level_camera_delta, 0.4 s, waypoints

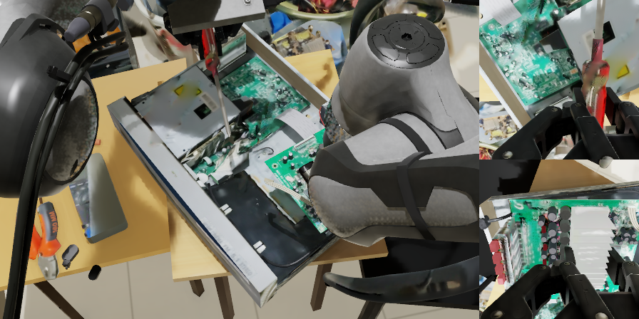R 104 736 411, -9 99 14, -85 0 -53, 38. L -83 742 666, 0 100 0, -98 0 -20, 27. Camera 884, -4 86 52, 100 4 0

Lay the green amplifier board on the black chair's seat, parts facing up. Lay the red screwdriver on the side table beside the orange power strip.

R500499504500500501462 L499501501500501500473
